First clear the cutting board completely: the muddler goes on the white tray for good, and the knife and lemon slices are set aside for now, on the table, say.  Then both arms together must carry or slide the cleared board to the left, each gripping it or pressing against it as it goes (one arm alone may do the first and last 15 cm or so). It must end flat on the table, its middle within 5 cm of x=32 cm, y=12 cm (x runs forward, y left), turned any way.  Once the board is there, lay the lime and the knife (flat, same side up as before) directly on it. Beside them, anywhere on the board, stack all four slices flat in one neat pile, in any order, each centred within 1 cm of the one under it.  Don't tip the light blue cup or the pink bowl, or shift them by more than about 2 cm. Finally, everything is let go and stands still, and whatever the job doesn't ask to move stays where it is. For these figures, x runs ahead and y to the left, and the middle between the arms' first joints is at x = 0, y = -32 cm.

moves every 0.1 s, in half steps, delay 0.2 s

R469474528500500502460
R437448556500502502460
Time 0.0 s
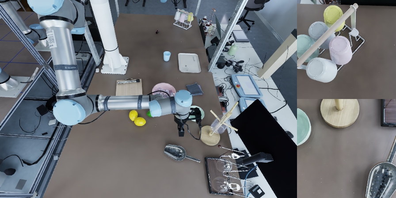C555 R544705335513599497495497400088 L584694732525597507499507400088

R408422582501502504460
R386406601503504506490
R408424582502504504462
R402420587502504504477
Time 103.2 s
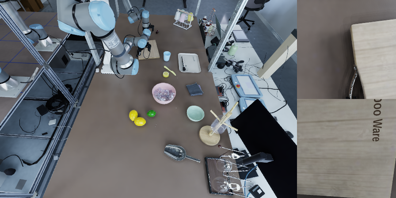C555 R465751574464593510505513401000 L489753650500600499498499400008

R504496548 L508500545
R504496548 L508500545
R506496548 L508502545
R506496550 L508502547
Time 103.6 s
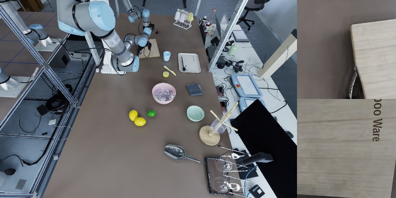C555 R466751579464593510505513401000 L490753656500600499498499400008

R507498552 L508502549
R507498552 L509502551
R507498554 L509500551
R507496552 L509500551
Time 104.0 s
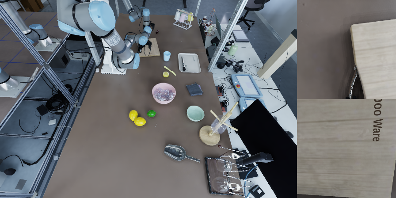C555 R467751585464593510505513401000 L491753661500600499498499400008

R506496548 L508500547
R506496544 L508500543
R505496542 L507500539500496500493
R505496540 L507502537500494500493
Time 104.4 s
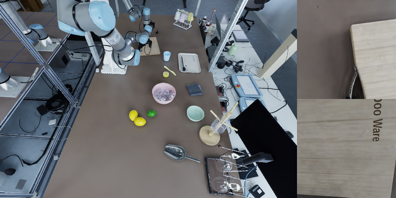C555 R468751590464593510505513401000 L491753667500600499498499400008

R505498536 L507502535500492500493
R504496534 L506502531500490500493
R502496532 L506500530500490500493
R502496530 L506500528500492500493
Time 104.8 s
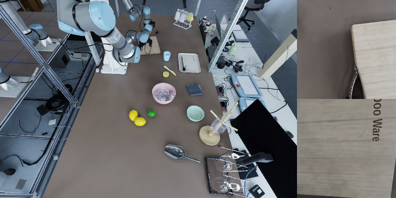C555 R469751594464593510505513401000 L492753670500600498500498400008

R501496526 L505500526502492500493
R501496524 L505500524502494500494
R501496522 L505500522502494500494
R501498520 L505502520
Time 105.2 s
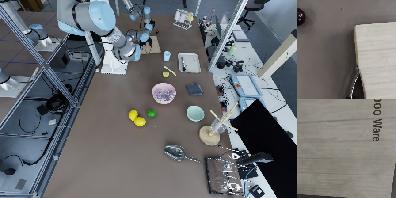C555 R470751597464593510505513401000 L493753674500600498504498400007

R501498520 L504502518500494500494
R500498518 L504502516
R500496516 L504500514
R500496516 L504500514
